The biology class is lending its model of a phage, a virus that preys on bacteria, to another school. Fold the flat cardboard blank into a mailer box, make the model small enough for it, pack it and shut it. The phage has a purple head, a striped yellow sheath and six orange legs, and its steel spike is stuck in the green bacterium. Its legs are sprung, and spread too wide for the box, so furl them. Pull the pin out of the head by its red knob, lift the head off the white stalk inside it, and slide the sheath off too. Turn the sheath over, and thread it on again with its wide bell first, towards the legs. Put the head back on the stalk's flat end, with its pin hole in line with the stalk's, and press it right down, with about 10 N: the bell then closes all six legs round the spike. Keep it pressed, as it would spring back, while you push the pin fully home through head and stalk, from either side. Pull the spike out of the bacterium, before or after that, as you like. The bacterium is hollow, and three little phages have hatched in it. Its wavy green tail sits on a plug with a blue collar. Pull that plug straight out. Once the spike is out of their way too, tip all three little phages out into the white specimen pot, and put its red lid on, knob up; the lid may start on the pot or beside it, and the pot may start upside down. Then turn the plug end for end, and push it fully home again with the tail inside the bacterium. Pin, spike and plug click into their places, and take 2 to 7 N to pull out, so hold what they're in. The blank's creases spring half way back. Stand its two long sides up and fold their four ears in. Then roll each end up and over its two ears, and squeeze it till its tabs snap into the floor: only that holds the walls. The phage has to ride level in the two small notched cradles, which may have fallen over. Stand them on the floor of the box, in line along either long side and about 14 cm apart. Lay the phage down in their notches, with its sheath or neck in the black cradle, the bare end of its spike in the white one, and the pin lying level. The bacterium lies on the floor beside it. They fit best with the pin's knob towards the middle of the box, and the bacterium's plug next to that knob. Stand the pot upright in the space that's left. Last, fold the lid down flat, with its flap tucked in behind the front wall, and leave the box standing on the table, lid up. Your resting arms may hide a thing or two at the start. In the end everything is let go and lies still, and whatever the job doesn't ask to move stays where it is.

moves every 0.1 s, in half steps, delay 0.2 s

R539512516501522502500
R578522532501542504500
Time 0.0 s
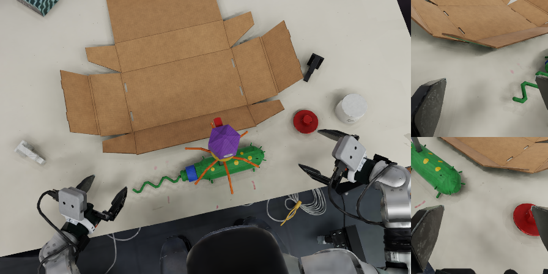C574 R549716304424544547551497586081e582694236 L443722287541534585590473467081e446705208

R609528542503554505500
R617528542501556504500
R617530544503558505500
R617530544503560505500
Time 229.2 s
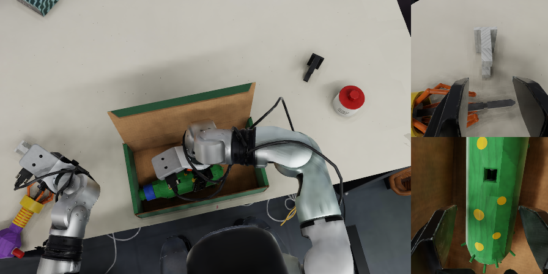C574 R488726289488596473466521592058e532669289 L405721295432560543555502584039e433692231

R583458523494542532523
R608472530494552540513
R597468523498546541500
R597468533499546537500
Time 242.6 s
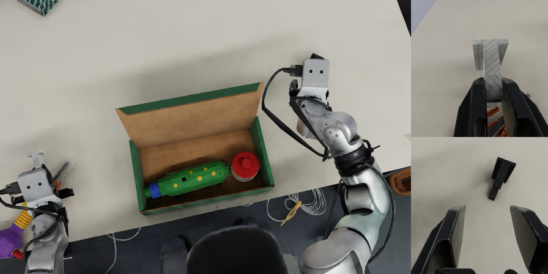C574 R549716342515566574599495485041e567692274 L408715293467538586594518528012e430678213

R512508518512534503500 L638442494534568537490
R505502514510522502500 L644458493528562534490
R501500511508516502500 L645470491523556533490
R498494510506508501500 L646482494518550534490
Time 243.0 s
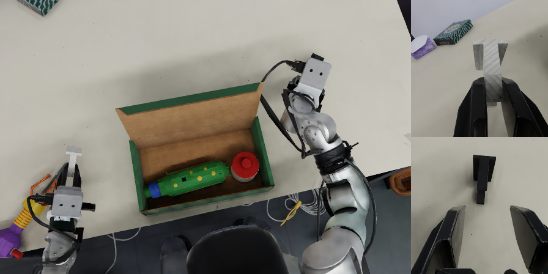C574 R552721344533563571591498460041e561696275 L430705292502516599592537492012e431676208

R494490509506502501500 L646488494516546535490e500524506
R490488506 L643494499512544540490e499530518
R490488506 L640500501507544545490
R490488506 L639506504503544554490
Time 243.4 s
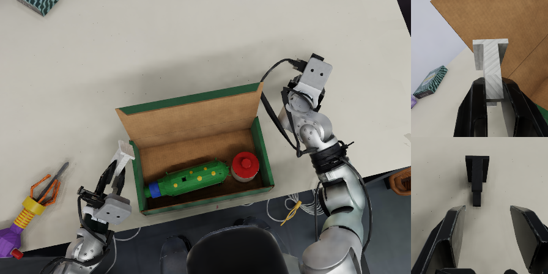C574 R553722345537562569589499454041e560697276 L455699293530507595576558472012e431678210

R490490506 L637514506500544558490
R491492504 L628524510496544565490
R493492504 L615528511492542570490
R495496503 L594534512489538576490
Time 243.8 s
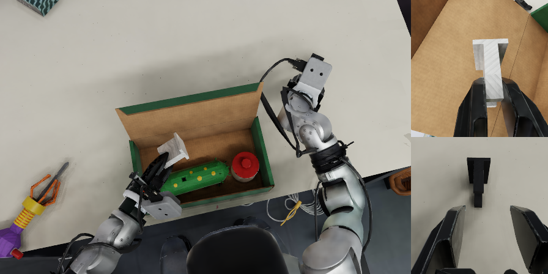C574 R553721345536561570589499455041e559697276 L481696296553514584542581459012e430684221

L580538512487536577490
L562538516486534579490
L548538521486532581490
L535536523486530581490
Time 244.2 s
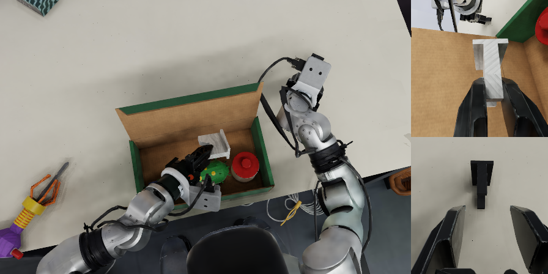C574 R552720346536560571589500455041e559697276 L500697300561541567491588454012e435686243

L529534524486530579490
L522530526486530579490
L516526527488528580490
L510522527488528580490
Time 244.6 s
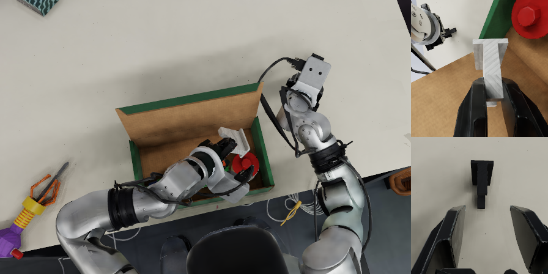C574 R552720346536560571589500455041e559697276 L509701303547572552441569458012e445675262

L508520527488528580490
Re492506500 L500516525487522567490
Re492506500 L497512520489518553490
L492508516490510539490
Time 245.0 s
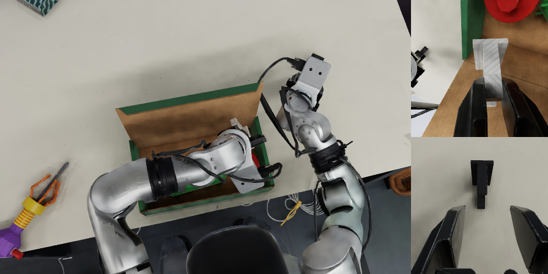C574 R552720346536561571589500455041e559697276 L513704307516589542409530472012e461664271

R504498499 L497506514493508529490
L496502509495504519490e536474497
L496500507497504514490e526474496
L498502501497500505490
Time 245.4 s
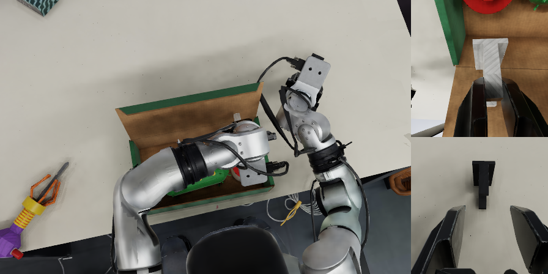C574 R552720346536560571589500455041e558697276 L513706310497592538402505479012e471660273

L502506499
hold
hold
hold
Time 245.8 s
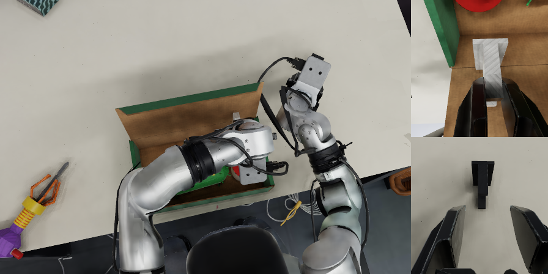C574 R552720346536561571589500455041e558697276 L512706310493592537402500481012e474657272

hold
hold
hold
hold
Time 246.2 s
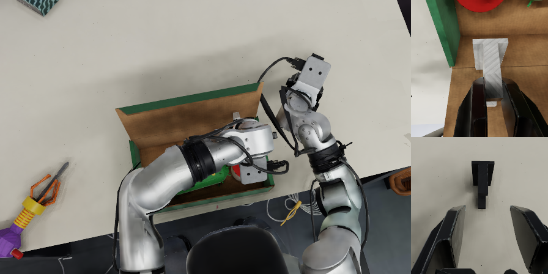C574 R552720346536560571589500455041e558697276 L513706310493593537402501480012e474658272

L503528503
L504558507502500500490
L501570511
L493562513505498503490
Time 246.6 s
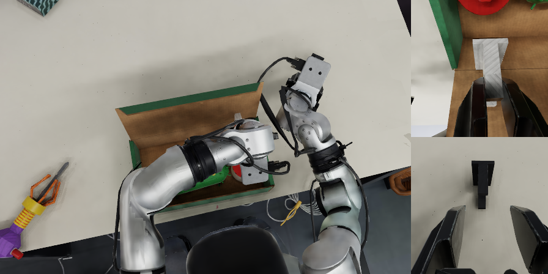C574 R552720346536560571589500455041e558697276 L514709310494593536402502481012e475659273

L494552509
L493546504
L497538503
L495530505
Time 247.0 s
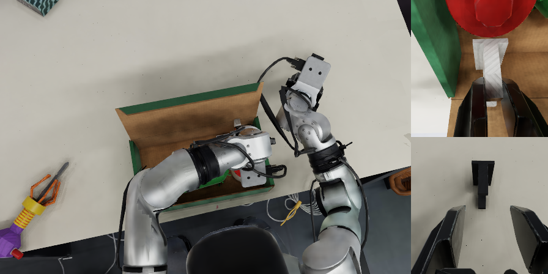C574 R552720346536560571589500455041e558697276 L514719311494593537402501480012e476664273

L495526503
L495522503
L495522503
L495520503
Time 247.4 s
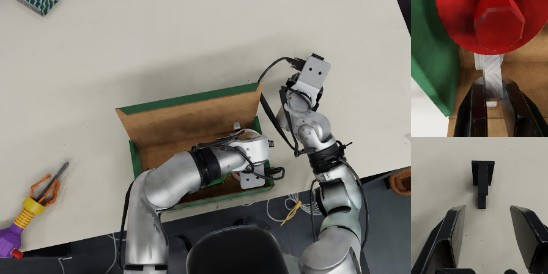C574 R552720346536560571589500455041e558697276 L514724311494593537402501480012e477667274

L496522501
L496518501
L496512501502500500514
L498506501502500500513
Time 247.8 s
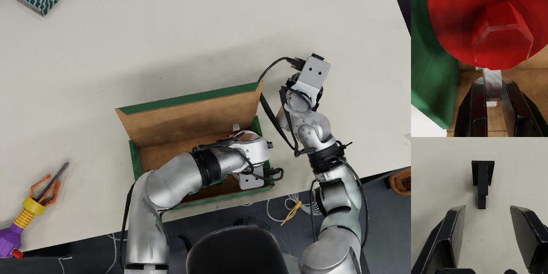C574 R552720346536560571589500455041e558697276 L514727311494593537402501480012e477669274

L498506500500500500510
L496506499
L497506497
L498504500
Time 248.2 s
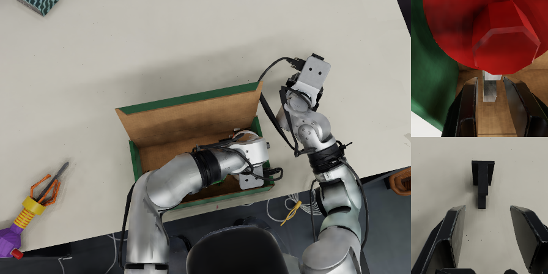C574 R552720346536560571589500455041e558697276 L514727311494592538402502479023e477670274

hold
hold
hold
hold
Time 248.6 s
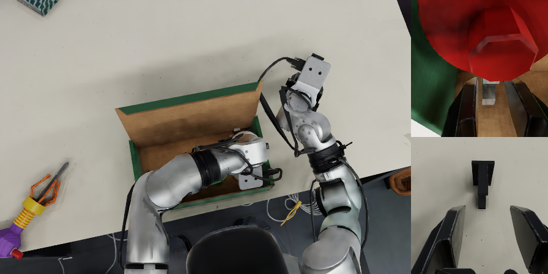C574 R552720346536560571589500455041e558697276 L513728311494593537402501480023e477670274

R508518525 L500484498
R516534550500502500500 L500468498
R523540555 L503450497
R526538546 L506446493
R524530529 L506434491
R516518518 L504424491
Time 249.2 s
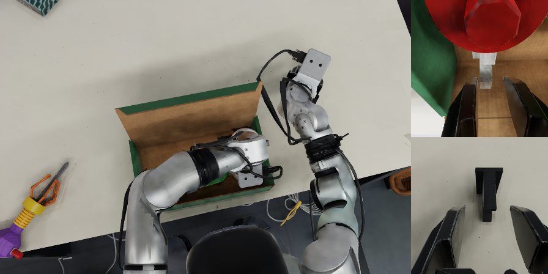C574 R554725353536561571589501455041e555695279 L513723312493592539402501480023e476667274

R508506510500500498460 L462442470495488495523
R500500506500500498460 L420470449492474490523
R497496505502500499474 L398488431489466485512
R499494504502500499489 L400496423488468482500
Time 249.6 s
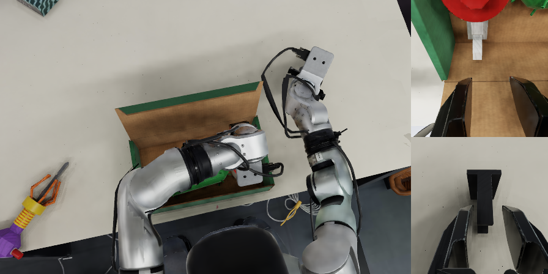C574 R557729355537561570589500454019e553693281 L508712310492592538403502475039e470661272

R497494503502498499489 L399496425489466479500e393480442
R499496504500498498489 L396496430491462479500e397480426
R499496504 L398502429489462479500
R501496502 L398504431487460476500
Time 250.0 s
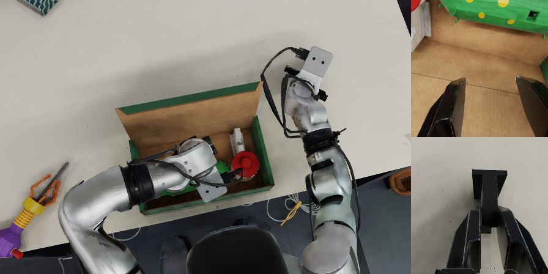C574 R556729355537561570589500454012e553693281 L486710299493595531413510451045e448658263

R502462499502498499490 L397504435488460474500
R501426496502496499490 L396504438490458473500
R497432479512468493490 L399504441491458471500
R492462457520442485490 L399506443491456469500
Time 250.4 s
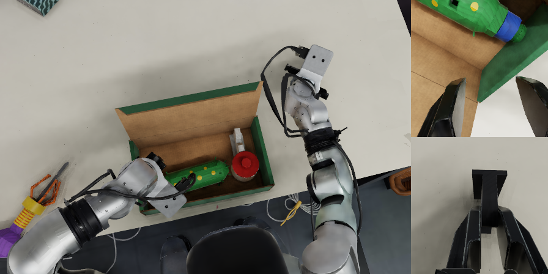C574 R557725356538559571589498455012e555693280 L464710288497597525433517427045e433657244

R483472444528426480490 L395508449492452465500
R469464445530420481490 L389510449494446466500
R462460445532420481490 L388512453497442464500
R467458442532420479490 L388512455497438462500
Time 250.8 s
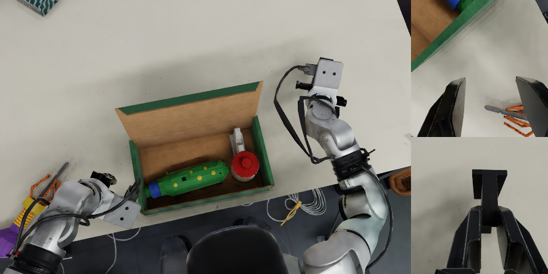C574 R559719348518549585598491484012e570694270 L443711278507597522462523410045e430658224

R467452442534420480490 L385514458502430461500
R466448440534422480490 L382514462505424462500
R459450434530422479490 L389514468508418467500
R458448431531422477490e522468454 L393514473511416472500
